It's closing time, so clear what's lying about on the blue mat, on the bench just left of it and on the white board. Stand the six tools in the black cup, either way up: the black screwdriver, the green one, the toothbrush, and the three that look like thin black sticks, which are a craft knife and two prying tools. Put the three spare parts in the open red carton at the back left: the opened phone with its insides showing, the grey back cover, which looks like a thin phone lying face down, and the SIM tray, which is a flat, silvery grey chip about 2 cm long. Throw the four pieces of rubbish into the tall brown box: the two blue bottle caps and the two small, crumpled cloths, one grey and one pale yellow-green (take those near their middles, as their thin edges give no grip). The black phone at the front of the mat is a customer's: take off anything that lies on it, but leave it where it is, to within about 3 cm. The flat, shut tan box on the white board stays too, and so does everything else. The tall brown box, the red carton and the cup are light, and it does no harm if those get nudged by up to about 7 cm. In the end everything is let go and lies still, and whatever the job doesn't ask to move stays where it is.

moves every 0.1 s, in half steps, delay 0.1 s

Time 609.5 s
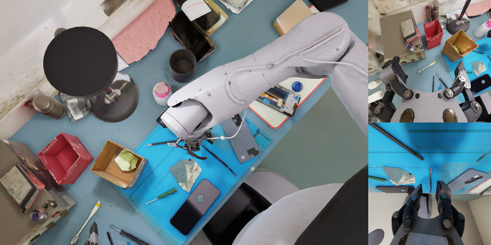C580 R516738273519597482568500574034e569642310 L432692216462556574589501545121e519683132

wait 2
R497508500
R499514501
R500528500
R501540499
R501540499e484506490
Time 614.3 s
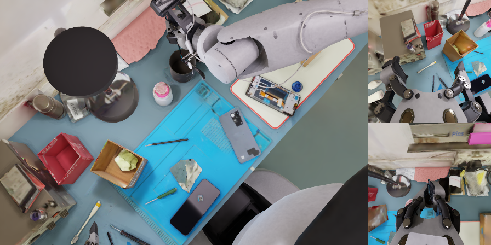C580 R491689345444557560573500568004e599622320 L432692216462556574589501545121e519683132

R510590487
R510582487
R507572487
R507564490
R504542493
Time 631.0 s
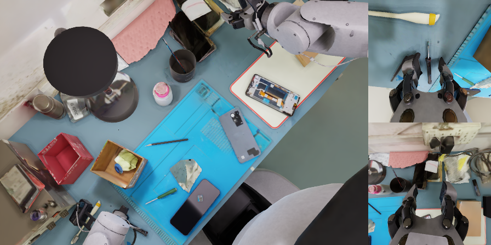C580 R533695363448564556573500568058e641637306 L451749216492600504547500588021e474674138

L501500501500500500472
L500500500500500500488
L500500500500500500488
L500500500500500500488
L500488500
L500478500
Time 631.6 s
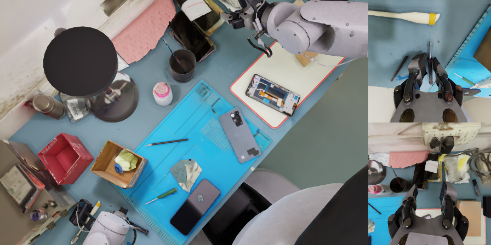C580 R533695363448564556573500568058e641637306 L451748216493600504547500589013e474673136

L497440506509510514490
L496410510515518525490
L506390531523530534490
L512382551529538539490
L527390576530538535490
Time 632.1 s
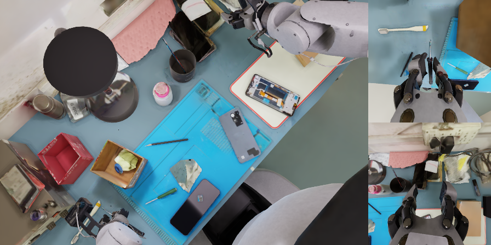C580 R533695363448564556573500568058e641637306 L452726223472593523563500578013e472669132

L531404591529536531490
L538418607529532525490e509536539
L541426615529528522490e518550556
L546438622527524518490
L544444627526522517490
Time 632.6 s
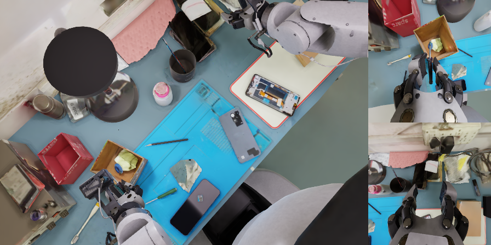C580 R533695363448564556573500568058e641637306 L461704253462574555583500556013e474675142

L546454628526520514490
L546458628524518512490e535546590
L546464628523514511490e545544594
L547468629523512508490
L549476631521512510490
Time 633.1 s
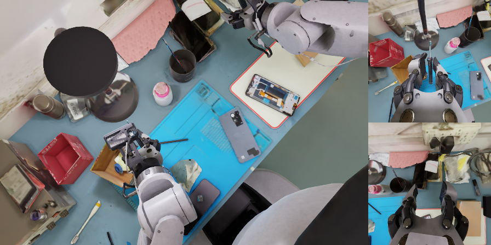C580 R533695363448564556573500568058e641637306 L473695286464556574590499544013e481683165

L549478631520512511490
L550484629520512511490
L549486631521510510490e552504590
L550496629518508507490e561498590
L551504628517506505490
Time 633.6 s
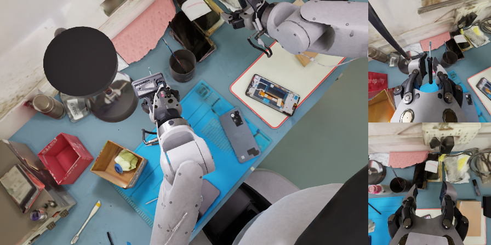C580 R533695363448564556573500568058e641637306 L485692319467538586593500536013e492683188

L549514625518506507490
L553524624518506507490
L540548589510502504490
L528562555506502503490
L512578520
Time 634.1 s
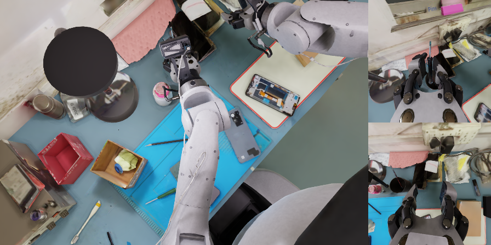C580 R533695363448564556573500568058e641637306 L495701342468525592595500533013e503679204

L507586496
L504580487
L504570487
L501544493e499494507
L501530496e493494507
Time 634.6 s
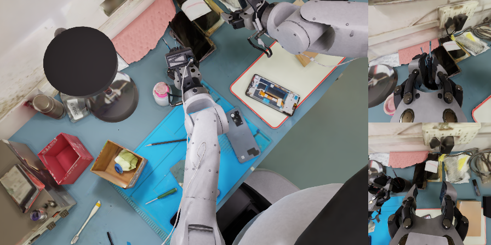C580 R533695363448564556573500568058e641637306 L496717340468526591594499533013e507678206

L500508500501500501525
L500500500500500500525
L501496501500500500519
hold
hold
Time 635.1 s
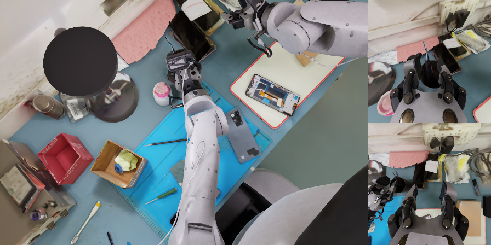C580 R533695363448564556573500568058e641637306 L496718340468526591594500533036e506678206

hold
L503492489
L507484479
L516468440491502497500
L520454408482502493500
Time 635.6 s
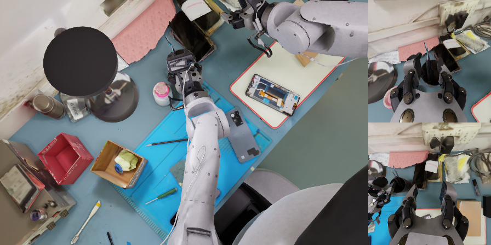C580 R533695363448564556573500568058e641637306 L497714331468531589594500533036e501681197

L514444385480506492500
L504446375477508492500
L485456369476508493500
L478460370477510492500
L464474370476512493500
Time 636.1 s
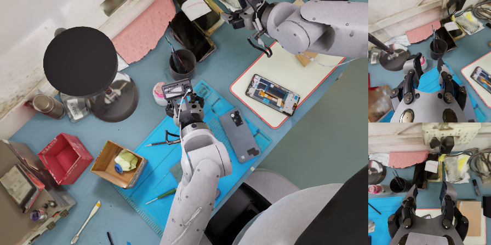C580 R533695363448564556573500568058e641637306 L495704299478553582597500526036e484684173

L454478372476512493500
L443488372476512496506
L437494375476514496506
L429506378475514498506e459454393
L423512381476516499500e469446394
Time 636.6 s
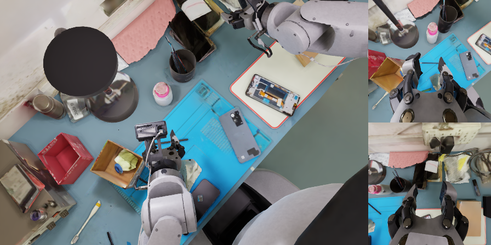C580 R533695363448564556573500568058e641637306 L483703270491570571599500513042e470675151

L418524384475516498500
L411532388475516500500
L407540398475518503505
L402550402475518503505
L400562411475518503505
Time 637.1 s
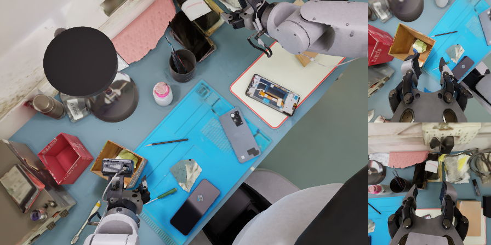C580 R533695363448564556573500568058e641637306 L461713241505586552600500492048e462660132

L398570418475518503500e493474485
L400580431476520505500e497500506
L402586441479520505500
L417592459482518505500
L426596473485516504500
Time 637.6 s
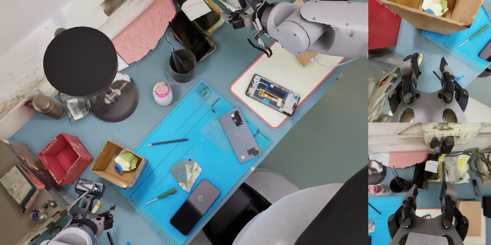C580 R533695363448564556573500568058e641637306 L437735225509594533596501472049e460657133

L460570489492508500500
L482542496497502500500
L496516501
L500506500
hold
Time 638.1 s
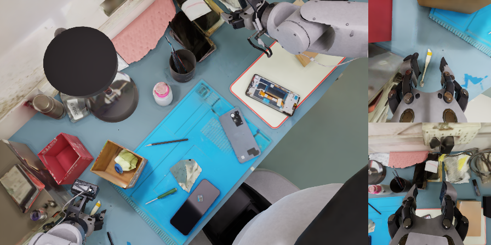C580 R533695363448564556573500568058e641637306 L433743224509595530595500470049e460661138

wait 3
L500504500
L501510499
L501512499
L503514497
L503514497
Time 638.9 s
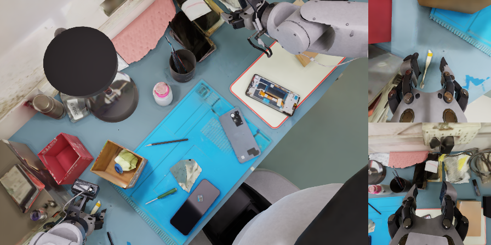C580 R533695363448564556573500568058e641637306 L433745225509595530595501469049e460661138

L506514497
L504514499e492492503
L503514497e492492503
L497512494
L497510497
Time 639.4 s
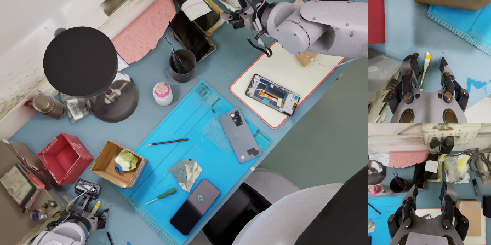C580 R533695363448564556573500568058e641637306 L434748224509595530595500469049e460661139

L500504500499498499460
L500500500499500499460
L500500500500500500463
L500500500500500500482
L500500500500500500490
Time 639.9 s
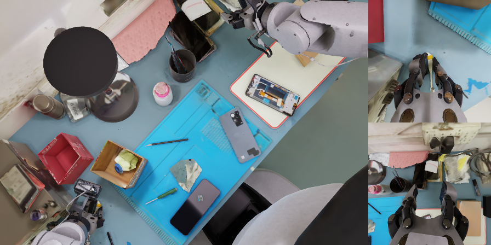C580 R533695363448564556573500568058e641637306 L434748224510595530595500470010e460661139

L501500499500500500491
L501500499500500500491
L501490499
L499478499
L503440503507496498491
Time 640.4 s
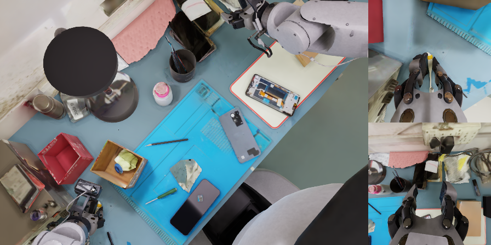C580 R533695363448564556573500568058e641637306 L434747224510595529595499469010e460659137

L507406507517490497491
L529388522523488497491
L550386535524486495491
L570396557524490495491
L572408570521490495491
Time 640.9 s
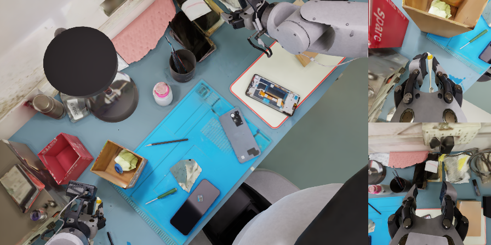C580 R533695363448564556573500568058e641637306 L445718234509586549598500482010e459653130

L576420585521492495491
L575428595523492497491
L574434608524492498491e518574553
L572440612524494498491e522582569
L570442618525494497491
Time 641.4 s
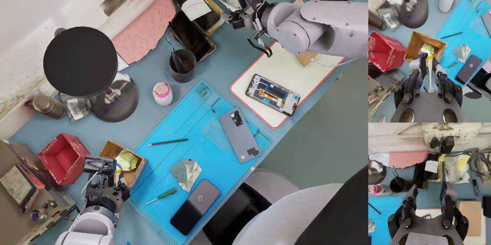C580 R533695363448564556573500568058e641637306 L463702259505575566600500491010e463664140

L565448619525492497491
L565454622524494498491
L563460625524494498491
L558464626527494498491
L556468626525496500491e550540601
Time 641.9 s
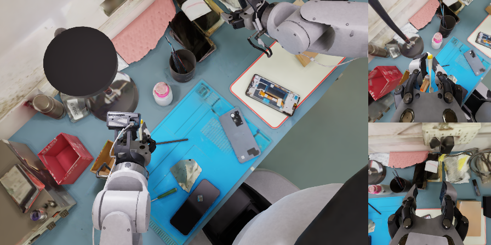C580 R533695363448564556573500568058e641637306 L477692291501558581600501499010e471677164

L554474628524496498491e554532602
L554474631525494497491
L549482628525494500491
L549484631525494500491
L546494631524494501491
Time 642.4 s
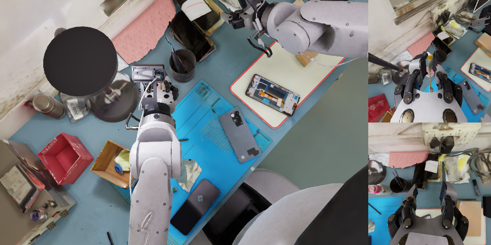C580 R533695363448564556573500568058e641637306 L489687324496537593600500505010e484680189

L546498631525494502491
L540512625525494502491e569476595
L540522620524496501491
L529548576514496500491
L520564536507498501491
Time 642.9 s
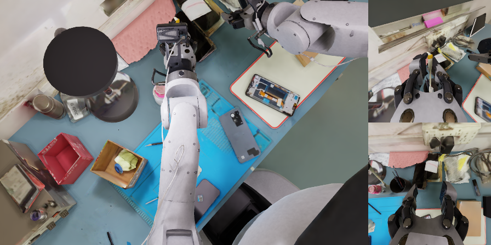C580 R533695363448564556573500568058e641637306 L499692351491518598600500509010e497676207

L513580504
L513582487
L511574483
L510568484
L508544491
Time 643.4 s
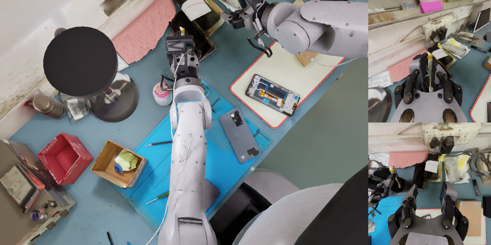C580 R533695363448564556573500568058e641637306 L501709349491517598600500509010e502674210

L506528494
L504508499500500500525e490494504
L503502500500500500525e486496503
L499496501500502503519
L497498500500500500505
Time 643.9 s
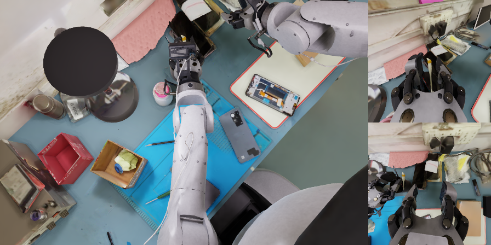C580 R533695363448564556573500568058e641637306 L502712348491518598600500509033e502674210

hold
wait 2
L500492489
L501486476
L507482432486518500500
L511478397472534500500
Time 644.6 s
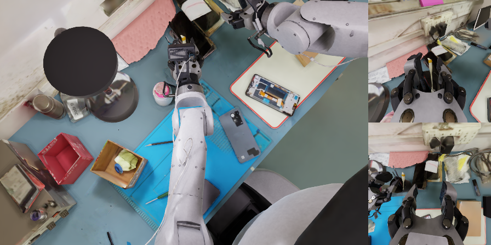C580 R533695363448564556573500568058e641637306 L503710342496522597600499504033e495676203

L502490371465546505500
L504506367463552506500
L492526376461550512500
L488530388462550516500
L487532404464550520500
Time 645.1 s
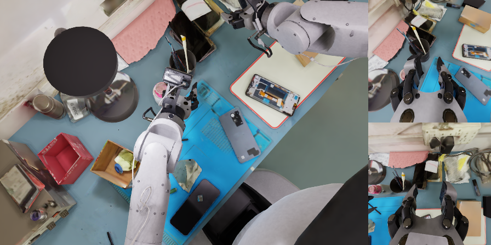C580 R533695363448564556573500568058e641637306 L504715307537559572589500455033e473676185

L485538413465550522500
L485536427466550526500
L479538432467548532500
L484534442472550534500
L488532449474550536500
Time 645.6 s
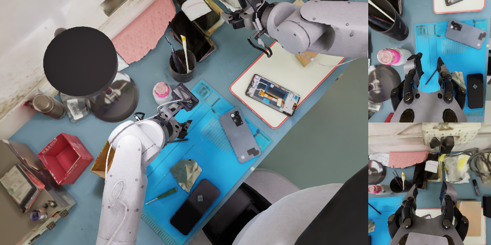C580 R533695363448564556573500568058e641637306 L501725287541586530559500419033e464666191

L488532455475548540500
L487532462479550541500
L490536468485548541500
L488538475486546543500e505462549
L494538483491532530500e502464541
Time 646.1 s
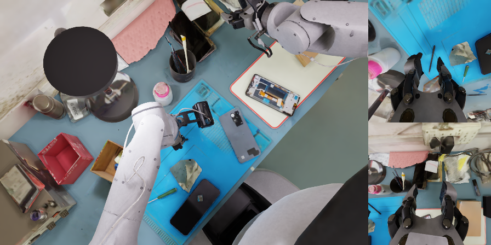C580 R533695363448564556573500568058e641637306 L498734278517599504523500403033e464660201

L490534493496520518500
L491522494499508510500
L499506499
hold
hold
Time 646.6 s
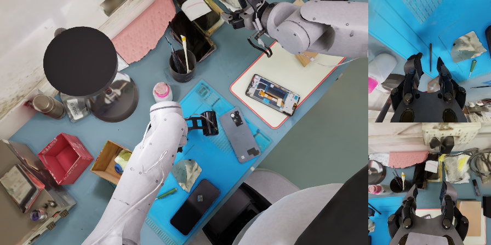C580 R533695363448564556573500568058e641637306 L497738277508600501515500401033e465656206

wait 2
L500508500
L501514499
L503530494
L504540496e503490511
L503540494e500482517
L493532499
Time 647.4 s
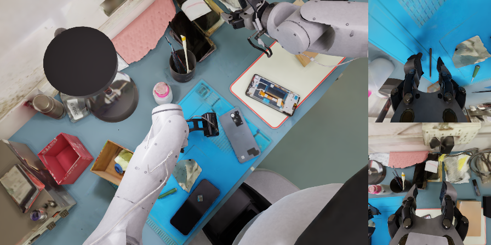C580 R533695363448564556573500568058e641637306 L498746277509600502515500401033e466656207

L496522499
L501514499
L503506497499500499466e495474514
L503502497499500499466e490464519
L492498500500502503480
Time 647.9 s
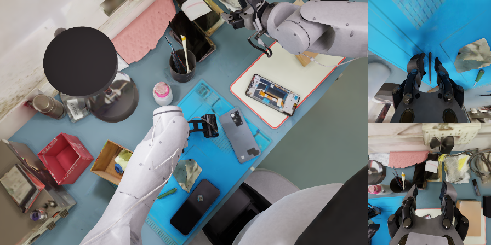C580 R533695363448564556573500568058e641637306 L498748277509600501515500401005e466653209

L494500500
hold
hold
hold
L499490499
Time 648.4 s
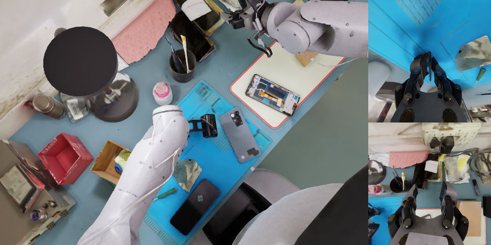C580 R533695363448564556573500568058e641637306 L498748277509600501514500401005e465650210

L499478501
L501454504503486494496
L504436507504472487496e463458486
L504440510504474487496e469458489
L499454510503480491496
